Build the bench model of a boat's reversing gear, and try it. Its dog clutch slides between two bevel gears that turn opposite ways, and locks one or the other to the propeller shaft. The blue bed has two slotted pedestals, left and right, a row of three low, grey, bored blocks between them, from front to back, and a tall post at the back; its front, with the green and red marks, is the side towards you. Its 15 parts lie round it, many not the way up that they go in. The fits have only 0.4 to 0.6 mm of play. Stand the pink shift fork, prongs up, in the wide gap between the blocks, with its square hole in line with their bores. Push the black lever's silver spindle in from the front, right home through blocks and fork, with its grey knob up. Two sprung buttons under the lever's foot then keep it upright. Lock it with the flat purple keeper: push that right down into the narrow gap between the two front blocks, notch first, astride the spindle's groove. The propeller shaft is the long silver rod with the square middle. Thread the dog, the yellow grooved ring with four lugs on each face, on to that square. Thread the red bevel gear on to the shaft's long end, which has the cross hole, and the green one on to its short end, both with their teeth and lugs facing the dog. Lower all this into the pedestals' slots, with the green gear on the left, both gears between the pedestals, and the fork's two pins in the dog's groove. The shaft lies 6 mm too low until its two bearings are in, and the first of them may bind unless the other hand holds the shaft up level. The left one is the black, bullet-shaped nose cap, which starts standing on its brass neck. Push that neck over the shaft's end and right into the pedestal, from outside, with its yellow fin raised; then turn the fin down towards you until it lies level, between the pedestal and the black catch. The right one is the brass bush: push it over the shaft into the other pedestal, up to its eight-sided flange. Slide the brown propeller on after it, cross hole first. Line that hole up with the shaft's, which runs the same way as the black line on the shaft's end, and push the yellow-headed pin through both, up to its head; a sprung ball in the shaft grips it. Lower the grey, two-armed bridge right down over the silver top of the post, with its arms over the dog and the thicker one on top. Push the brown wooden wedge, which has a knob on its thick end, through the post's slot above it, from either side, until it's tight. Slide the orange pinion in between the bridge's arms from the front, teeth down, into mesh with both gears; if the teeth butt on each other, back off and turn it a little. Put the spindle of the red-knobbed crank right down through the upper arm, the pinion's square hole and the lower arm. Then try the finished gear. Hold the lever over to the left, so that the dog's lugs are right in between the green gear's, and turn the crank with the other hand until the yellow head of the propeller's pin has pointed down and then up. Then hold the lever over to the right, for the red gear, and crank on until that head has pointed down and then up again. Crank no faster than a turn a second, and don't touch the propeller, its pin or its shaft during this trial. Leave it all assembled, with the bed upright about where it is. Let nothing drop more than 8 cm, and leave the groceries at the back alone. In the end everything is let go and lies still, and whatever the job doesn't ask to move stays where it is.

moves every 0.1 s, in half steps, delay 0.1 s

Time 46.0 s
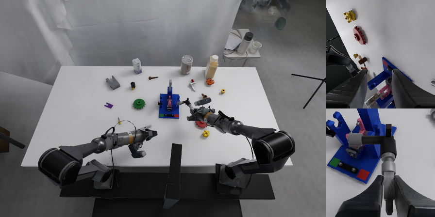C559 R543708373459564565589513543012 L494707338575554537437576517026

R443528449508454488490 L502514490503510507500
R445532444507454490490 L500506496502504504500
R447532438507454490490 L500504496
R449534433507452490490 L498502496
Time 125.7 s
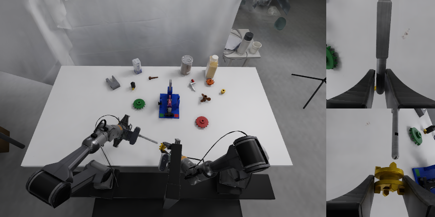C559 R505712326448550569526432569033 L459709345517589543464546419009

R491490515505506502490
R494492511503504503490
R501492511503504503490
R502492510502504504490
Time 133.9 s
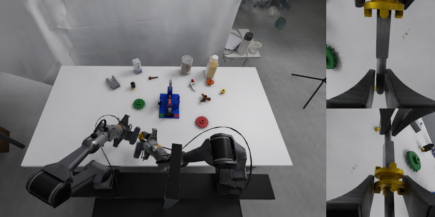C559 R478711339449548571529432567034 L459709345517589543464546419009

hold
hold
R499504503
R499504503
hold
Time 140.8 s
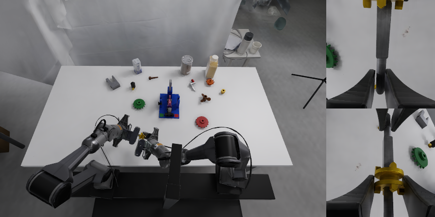C559 R480711339447552567532439573033 L459709345517589543464546419009

R491504504
R491502504
R493502503
R493502503
R493502503
R494502505
R493502503
R491502504
R494502505
R498498501
R503496497
R506496495
R512496492
R516496491
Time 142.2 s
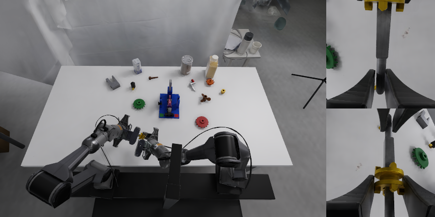C559 R480711338447553567531439573033 L459709345517589543464546419009

R514496491
R509502496 L495500503
R506506499 L495500503
R506506499 L495500503
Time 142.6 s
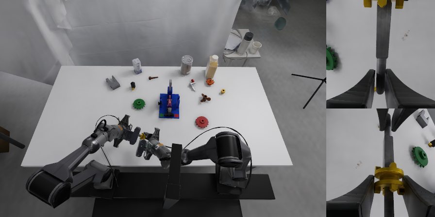C559 R481711338447553566531439573033 L460709345518589542465546419009

R508506498 L496500502
R508506498
R508506498
R508506498
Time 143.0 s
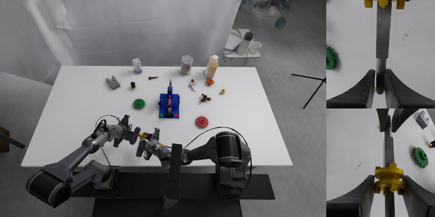C559 R480711338446552566532440573033 L460709345518589543465546419009

R506506499
R506504499
R504502500
hold
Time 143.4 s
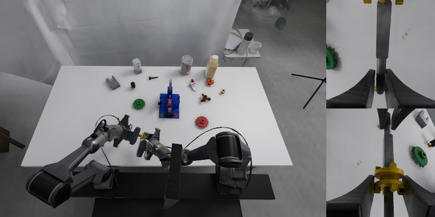C559 R481711338447552567532439573033 L460709345517589543464546419009

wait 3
R498502501501500497490
R496502502505500496490
R496502502508500494490
R496500502511502495490
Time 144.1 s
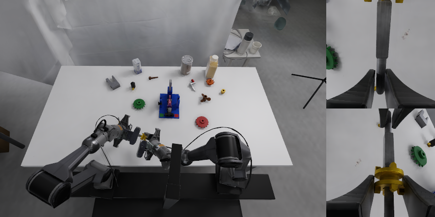C559 R481711338447552568530437572033 L459709345517589543464546419009

R496500502513502494490
R496498502513500494490
R496498502513500494490
R496498502513500494490
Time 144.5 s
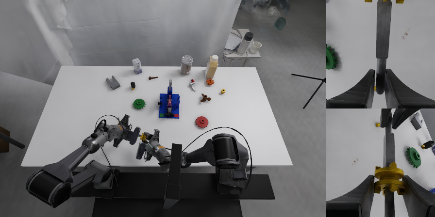C559 R481711338449548571528431567033 L459709345517589543464546419009

R495498503511500495490
R493498503509502496490
R492498506
R493498508
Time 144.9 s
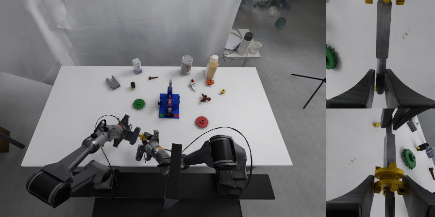C559 R481711338450545574526426562033 L459709345517589543464546419009

R494498505
R495498504
R495498504
R497498503
R497498503
R497498503
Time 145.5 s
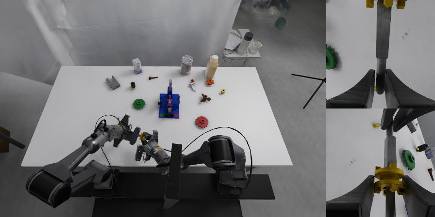C559 R480711339450545574526426562033 L459709345517589543464546419009

hold
hold
hold
hold
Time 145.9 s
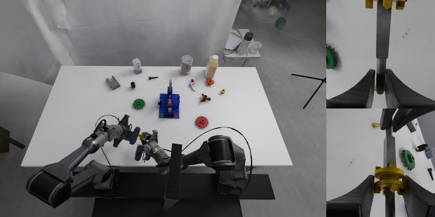C559 R480711339451545575526426562033 L459709345517589543465546419009

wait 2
R497500499
R495498503499500503490
R493498503
R491500504
R493500503
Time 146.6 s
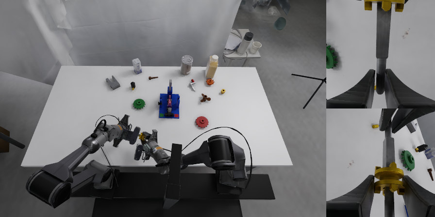C559 R480711339451545575526426562033 L459709345517589543465546419009

R493498503
R495498503
R495498503
R495498503
R500500500500500500490
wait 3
R505496496
R509494491501500502490
R513492490
R518492487
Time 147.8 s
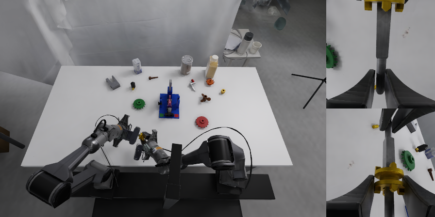C559 R480711339451544575527426562033 L459709345517589543464546419009

R521492488
R517494490 L496500502
R513498494 L495500503
R509500496500500500490 L495500503
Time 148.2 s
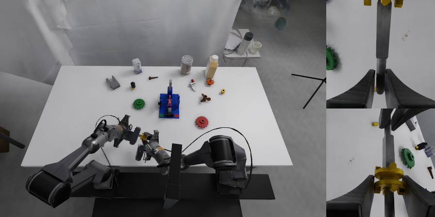C559 R481711339451545575527426562033 L460709345518589542465546419009

R508500494 L495500503
R506500493 L496500502
R506500493
R506500493
R506500493
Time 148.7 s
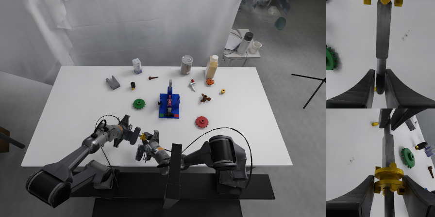C559 R481711339451545575528426562033 L460709345518589543464546419009

R507500492
R506500495
R505498497
R504498498
